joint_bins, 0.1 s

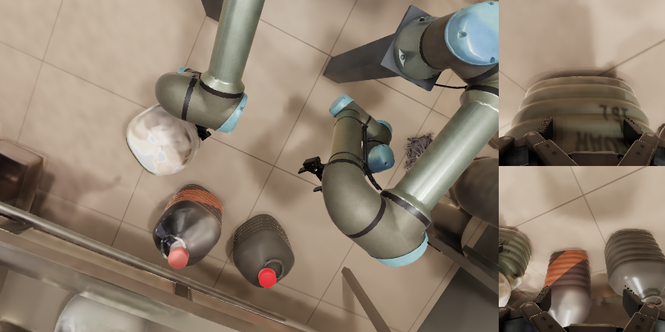R joints 256 -6 127 -255 -99 9, -479 -282 458, -62 30 -72, -43 -90 0, 88. L joints 278 24 73 -214 -113 38, -523 203 131, -46 32 -83, -58 -82 0, 87. Camera -314 85 1531, -18 -14 -97, 43 -90 5

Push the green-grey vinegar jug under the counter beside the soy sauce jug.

128 128 128 128 128 128 255 127 128 128 128 129 127 253
